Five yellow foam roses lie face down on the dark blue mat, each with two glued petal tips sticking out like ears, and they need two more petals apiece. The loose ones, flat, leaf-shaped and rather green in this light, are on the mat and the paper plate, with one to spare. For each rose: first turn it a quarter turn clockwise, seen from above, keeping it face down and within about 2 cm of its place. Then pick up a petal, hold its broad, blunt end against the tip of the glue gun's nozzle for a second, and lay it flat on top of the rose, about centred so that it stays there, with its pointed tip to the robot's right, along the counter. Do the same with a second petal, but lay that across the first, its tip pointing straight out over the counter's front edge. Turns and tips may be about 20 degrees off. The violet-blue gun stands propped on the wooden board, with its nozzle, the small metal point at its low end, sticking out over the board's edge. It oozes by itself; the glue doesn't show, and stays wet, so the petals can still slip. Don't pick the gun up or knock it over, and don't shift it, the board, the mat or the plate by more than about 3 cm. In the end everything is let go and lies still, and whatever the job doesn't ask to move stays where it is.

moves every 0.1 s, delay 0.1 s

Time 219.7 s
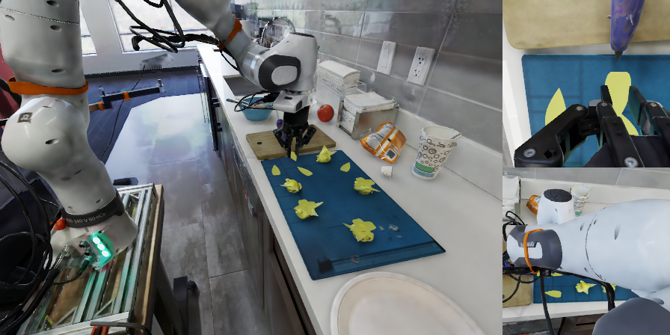C533 R526608424499600503598501517024e436479380

R497509500497498499490
R497508502497498499490
R497507502497499499490
R497505503497499498490
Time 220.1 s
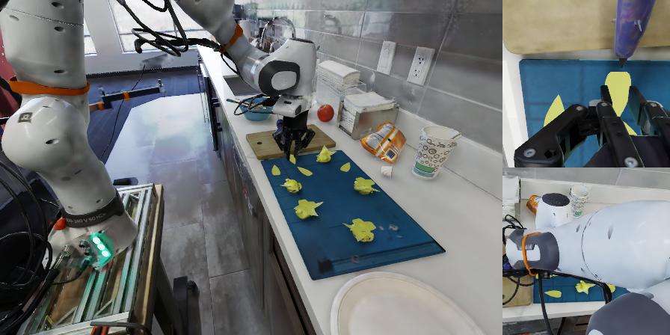C533 R526611425499600503598501518024e437480380

R498503505497499498490
R498501503497500498490
R498500501497500499490
R499500499496500499490
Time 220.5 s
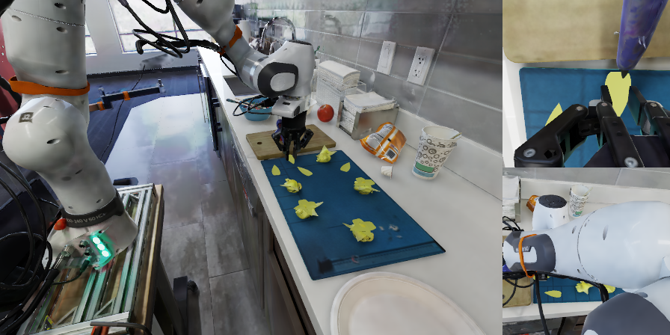C533 R525611427499600503598501519024e437480381

R500500497496501499490
R500500497496501499490
R500500497497501499490
R499500498497501499490
